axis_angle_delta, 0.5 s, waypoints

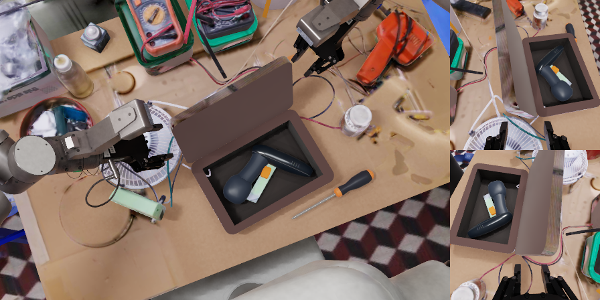R 395 -271 188, -14 56 -82, 97 25 0, 28. L 368 28 188, -5 -71 -70, -100 7 1, 50. Camera 139 5 1097, 18 -8 -98, -41 -91 0

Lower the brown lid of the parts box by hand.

right position: 0.0 0.0 0.0; rotation: -0.23 -0.56 -0.80 0.1; gripper: 2.4
left position: 0.1 -0.1 -0.1; rotation: -0.13 -0.62 0.78 0.2; gripper: 4.6
